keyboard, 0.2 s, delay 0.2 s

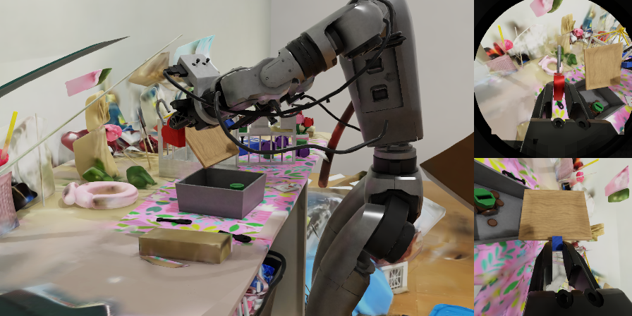R -13 220 1173, -82 54 -18, -56 -75 35, 14. L -97 182 972, -61 42 67, 74 0 67, 16. Camera 368, 0 24 97, 100 0 0

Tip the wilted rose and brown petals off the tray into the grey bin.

R> d32 f10 w12 k8 e5 l8 x14 L> x16
